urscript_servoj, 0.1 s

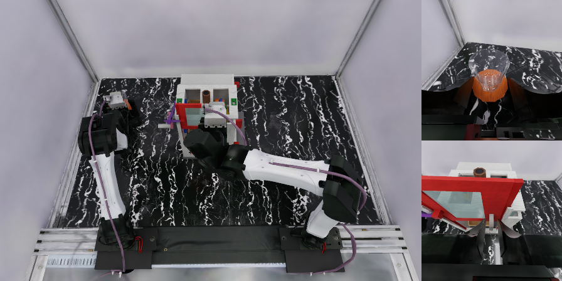R joints 65 95 74 -12 63 29, 299 9 247, 97 -3 -24, -2 -100 3, 26. L joints 9 141 64 74 -1 -1, 569 412 26, 98 19 -4, 19 -98 1, 82. Camera -183 11 959, 52 1 -86, 0 -100 -1
servoj([1.1326, 1.6549, 1.2899, -0.2172, 1.0910, 0.5016]) # right
rq_move(178) # right
servoj([0.1612, 2.4553, 1.1180, 1.2927, -0.0199, -0.0135]) # left
rq_move(13) # left

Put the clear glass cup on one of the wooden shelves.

rq_move(177) # right
servoj([0.1586, 2.4550, 1.1218, 1.2996, -0.0314, -0.0099]) # left
